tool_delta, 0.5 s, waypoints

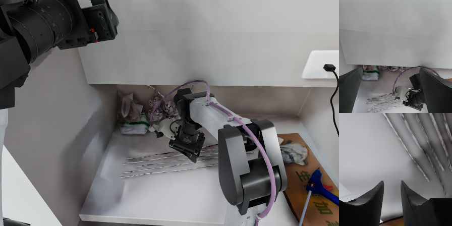R 83 605 480, -9 99 14, 37 -10 92, 25. L -144 138 419, 14 2 99, 97 -20 -13, 87. Camera 720, 0 65 76, 100 0 0

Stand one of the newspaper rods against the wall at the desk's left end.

R517500552509493468499 L518501486499508499500
